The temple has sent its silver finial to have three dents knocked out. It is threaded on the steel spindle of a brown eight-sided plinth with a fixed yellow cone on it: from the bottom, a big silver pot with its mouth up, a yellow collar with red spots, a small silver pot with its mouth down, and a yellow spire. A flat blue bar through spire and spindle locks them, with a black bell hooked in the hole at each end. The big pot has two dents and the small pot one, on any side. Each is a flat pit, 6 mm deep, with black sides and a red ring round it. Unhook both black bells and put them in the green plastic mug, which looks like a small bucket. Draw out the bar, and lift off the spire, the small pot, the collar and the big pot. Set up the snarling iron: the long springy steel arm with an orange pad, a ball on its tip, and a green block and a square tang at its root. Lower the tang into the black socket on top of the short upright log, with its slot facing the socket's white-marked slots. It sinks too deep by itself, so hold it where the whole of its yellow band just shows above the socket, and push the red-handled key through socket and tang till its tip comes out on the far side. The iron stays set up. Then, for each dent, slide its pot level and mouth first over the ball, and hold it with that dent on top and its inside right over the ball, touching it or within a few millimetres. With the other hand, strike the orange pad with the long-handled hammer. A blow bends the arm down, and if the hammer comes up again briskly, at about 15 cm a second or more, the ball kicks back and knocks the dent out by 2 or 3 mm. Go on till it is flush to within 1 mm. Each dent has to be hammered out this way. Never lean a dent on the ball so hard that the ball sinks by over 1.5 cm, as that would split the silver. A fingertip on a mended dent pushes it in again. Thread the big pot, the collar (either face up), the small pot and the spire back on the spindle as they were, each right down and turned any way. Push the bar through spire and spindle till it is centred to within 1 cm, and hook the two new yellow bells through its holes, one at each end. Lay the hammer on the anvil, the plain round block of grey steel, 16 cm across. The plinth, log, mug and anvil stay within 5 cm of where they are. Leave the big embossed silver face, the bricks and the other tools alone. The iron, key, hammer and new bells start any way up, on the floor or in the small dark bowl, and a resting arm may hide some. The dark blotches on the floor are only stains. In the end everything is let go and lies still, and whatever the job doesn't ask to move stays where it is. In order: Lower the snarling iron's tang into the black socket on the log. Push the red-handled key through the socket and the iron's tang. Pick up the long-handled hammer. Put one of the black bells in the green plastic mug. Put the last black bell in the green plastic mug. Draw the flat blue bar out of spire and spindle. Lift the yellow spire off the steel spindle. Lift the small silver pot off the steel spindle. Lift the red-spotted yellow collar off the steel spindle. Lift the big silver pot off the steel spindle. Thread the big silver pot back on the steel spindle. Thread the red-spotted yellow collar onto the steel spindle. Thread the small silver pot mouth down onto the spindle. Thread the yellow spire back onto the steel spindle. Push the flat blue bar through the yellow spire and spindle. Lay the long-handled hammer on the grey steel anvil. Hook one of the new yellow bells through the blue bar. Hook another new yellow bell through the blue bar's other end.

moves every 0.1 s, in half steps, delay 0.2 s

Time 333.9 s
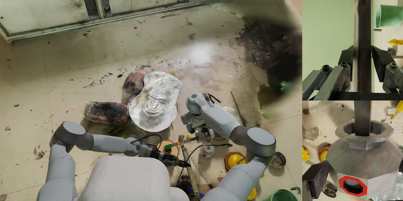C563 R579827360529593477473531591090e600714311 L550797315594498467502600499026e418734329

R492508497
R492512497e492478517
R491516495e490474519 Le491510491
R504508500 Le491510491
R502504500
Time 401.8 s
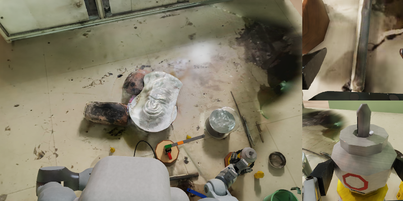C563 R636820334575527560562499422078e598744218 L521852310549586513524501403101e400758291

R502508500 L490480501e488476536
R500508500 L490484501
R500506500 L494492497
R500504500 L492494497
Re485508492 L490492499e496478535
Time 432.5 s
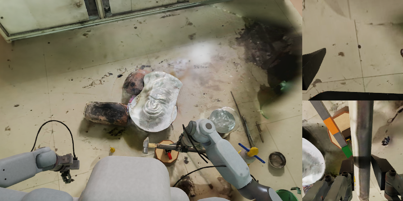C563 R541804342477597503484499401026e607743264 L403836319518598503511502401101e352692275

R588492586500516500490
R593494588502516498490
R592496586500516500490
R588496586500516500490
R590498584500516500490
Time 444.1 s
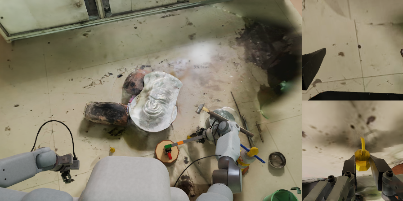C563 R566865370445583511473495404021e579756289 L403836319518598503511502401101e352692275

R544436499
R544434499
R554420500
R563408501
R557422508505494487490e524492481
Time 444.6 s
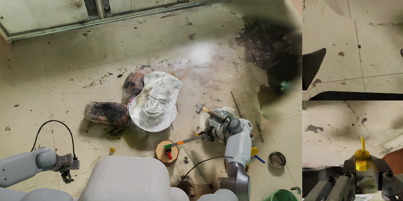C563 R577848367445583511473495404021e585756281 L403836319518598503511502401101e352692275

R541440509508490479490e518496478
R515462510509486473490
R512482503510484465490
R501488492512484466490
R506486479512484466490e541486433
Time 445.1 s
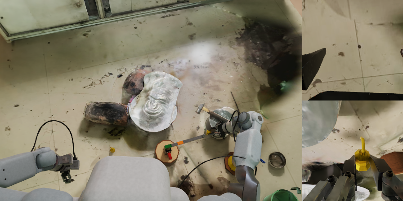C563 R588836368462592512481505402021e592754273 L403836319518598503511502401101e352692275

R512484468514486464490e554474423
R514486460514484464490
R507488455512484466490
R509484459512484466490
R508484461514484466490e535466436
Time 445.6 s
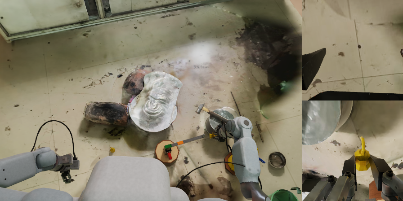C563 R594833360491598519496519402021e600750256 L403836319518598503511502401101e352692275

R508486461514486466490e535462438
R507486457512486466490
R505486457512484468490
R507486455512484468490
R509488453512486468490
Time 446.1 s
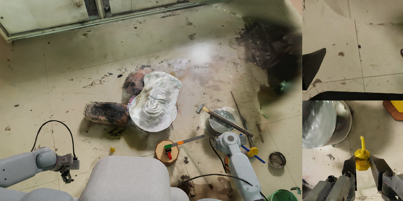C563 R600828351519593532516529406021e607743240 L403836319518598503511502401101e352692275

R509490453512486468490
R510490450512486468490
R512490448512486468490
R514492446512486468490
R515494442510486469490e494478450
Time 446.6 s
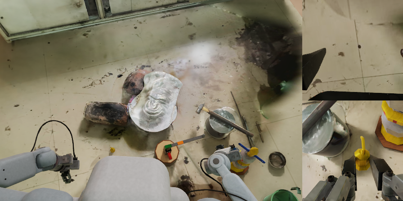C563 R606824339542578547537532413021e611734227 L403836319518598503511502401101e352692275

R519496439510486469490e486486445
R521496437510488469490
R527496435510488469490
R528500432510488469490e466492433
R534500432510488467490e451500423
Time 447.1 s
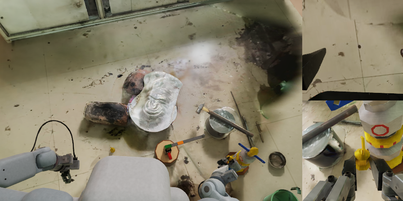C563 R612819326556555561557528423021e609728215 L403836319518598503511502401101e352692275

R545500434510492469490
R552496446512490466490
R558494459512488464490e454510453
R560500463510488467490e427526440
R577494469510492467490
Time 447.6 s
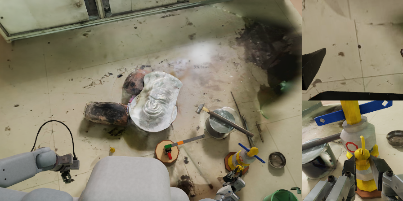C563 R621816315560528575574517434021e599729202 L403836319518598503511502401101e352692275

R584490478510492465490
R581492501510494469490e397568482
R580494517509498475490e417574512
R560494531504500485490
R540500532
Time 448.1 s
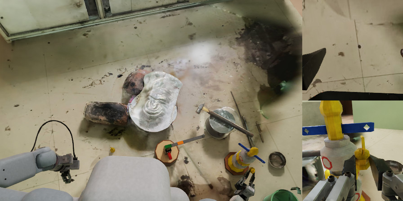C563 R637813314557504582582502443021e580739194 L403836319518598503511502401101e352692275

R513500523e477524513
R503500510e474518503
R504502498
hold
hold
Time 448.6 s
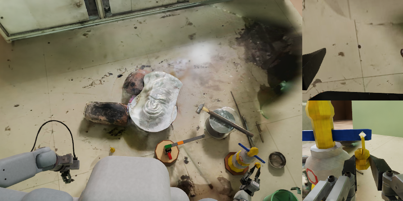C563 R642813318558502582582500442021e575745197 L403836319518598503511502401101e352692275

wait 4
R507502507500496502490
R516504514498494504490
R518502518e485516508
R512502519e465526510
R511500507
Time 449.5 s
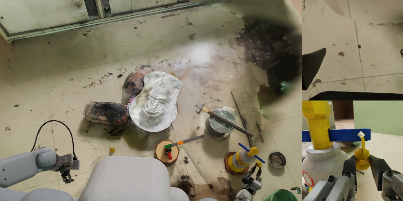C563 R644813321555504584584500445021e576746198 L403836319518598503511502401101e352692275

R508498501
R502500502
R502500504
R505500507e474516505
R505502509e469520508
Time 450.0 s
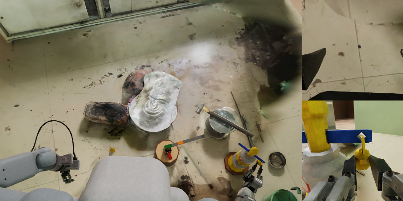C563 R645814322556504583583501444021e572749200 L403836319518598503511502401101e352692275

R511500509
R511500511
R507500509
R507500509e485512508
R507500511e481514510
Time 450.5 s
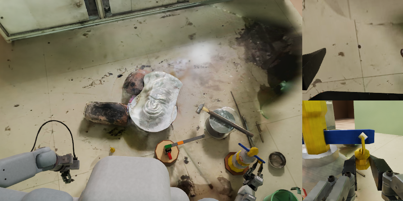C563 R647814325556504583583501444021e568752202 L403836319518598503511502401101e352692275

R507498505
hold
hold
hold
R498502498494498503490
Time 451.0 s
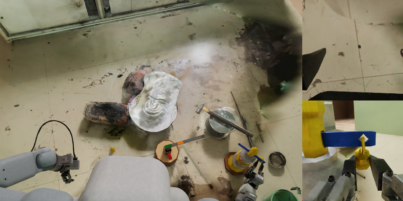C563 R648814326556504583583501444021e567753202 L403836319518598503511502401101e352692275

R498502496489498505490
R499496494483498510490
R497496494478498515490
R495492494474498515490
R493490495474498515490
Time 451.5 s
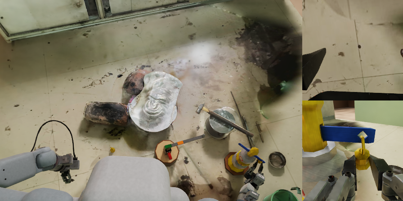C563 R647817325554520582584501445021e570749198 L403836319518598503511502401101e352692275

R493490495474498515490
R493490495474498515490
R493490495477500513490
R494492497481500510490
R494498501491498505490
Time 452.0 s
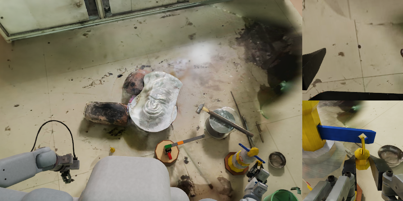C563 R646817322549547574584499445021e576740193 L403836319518598503511502401101e352692275

R498500502496498502490
R498504498498500500514
R500500500500500500511
R498500500500500500509
hold
